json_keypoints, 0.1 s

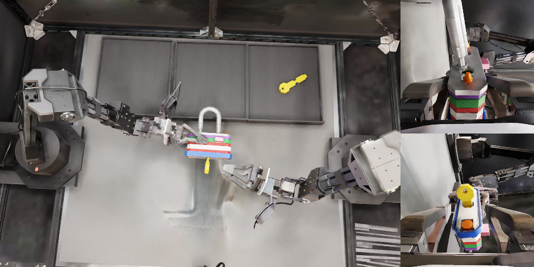R -37 -58 109, 21 98 -6, 14 3 99, 48. L 39 9 106, -18 -98 -1, 1 -1 100, 38. Camera -164 10 1061, 23 1 -97, 5 -100 0
{"right": {"points": [-62.5, -175.3, 116.2, -41.8, -59.2, 75.8, -32.5, -57.2, 142.7]}, "left": {"points": [60.7, 126.7, 107.2, 39.7, 8.3, 134.9, 39.2, 9.0, 77.1]}}

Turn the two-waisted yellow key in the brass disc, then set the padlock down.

{"right": {"points": [-60.3, -211.2, 135.1, -38.3, -100.7, 81.5, -29.4, -91.0, 148.6]}, "left": {"points": [60.5, 126.7, 107.3, 39.4, 8.5, 116.2, 39.2, 8.7, 96.2]}}
